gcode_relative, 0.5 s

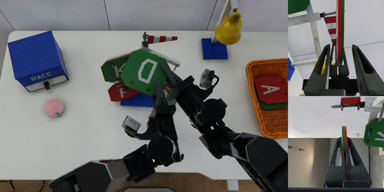R 400 -33 318, 80 59 14, 5 17 -98, 6. L 342 -12 322, 99 15 8, -6 -16 98, 34. Camera 39 25 1035, 36 0 -93, -1 -100 0

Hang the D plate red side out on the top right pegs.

T1 G91 G1 X-10.8 Y20.9 Z-17.9 A6.5 B15.8 C12.3 S0.0
T2 G91 G1 X-31.8 Y7.1 Z-21.2 A15.7 B2.3 C-4.8 S35.8
